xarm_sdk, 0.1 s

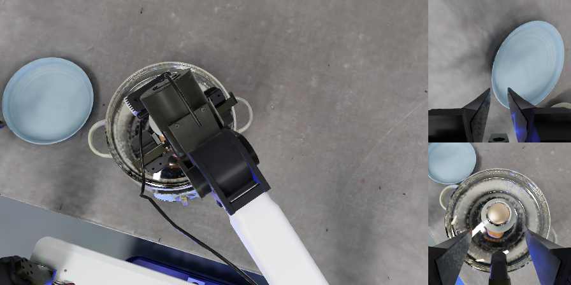R 335 101 230, 29 37 -88, 78 -62 0, 70. L 256 464 77, 37 -18 -91, 82 -40 41, 23. Camera 208 2 799, 20 6 -98, 29 -96 0
right.set_servo_cartesian([335.4, 101.2, 230.1, -179.9, -28.3, 51.6])
right.set_gripper_position(676)
left.set_servo_cartesian([255.5, 464.3, 77.2, 155.5, 0.1, 64.2])
left.set_gripper_position(226)

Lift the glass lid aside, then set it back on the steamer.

right.set_gripper_position(678)
left.set_servo_cartesian([254.5, 464.1, 86.8, 155.4, 0.4, 63.6])
left.set_gripper_position(232)
